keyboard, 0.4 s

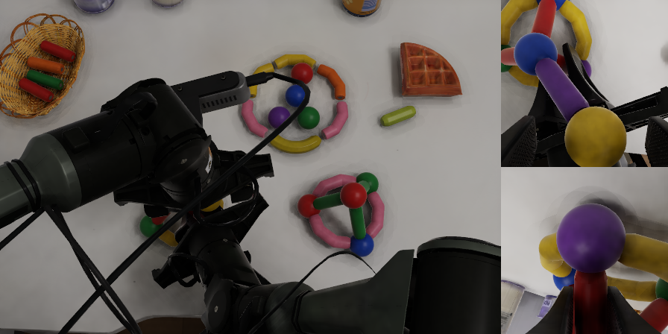R -76 755 224, -29 67 68, -78 25 -58, 17. L -58 642 211, 8 99 8, 98 -9 16, 63. Camera 805, -1 93 36, 100 1 0

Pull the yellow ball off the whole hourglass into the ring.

R> x12 L> d1 f2 w1
